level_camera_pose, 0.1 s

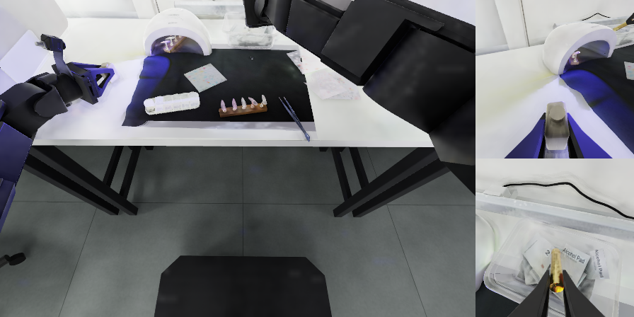R 50 310 634, -20 62 76, 97 0 26, 14. L -334 357 464, 46 23 85, 88 0 -48, 20. Base. Camera 390, 0 86 50, 100 -1 0
R513578409480562576597500526014 L417589366546523585588500452020 B500500500

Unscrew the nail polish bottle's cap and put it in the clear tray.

R513579409480562576597500525000 L417589366546523586588500452008
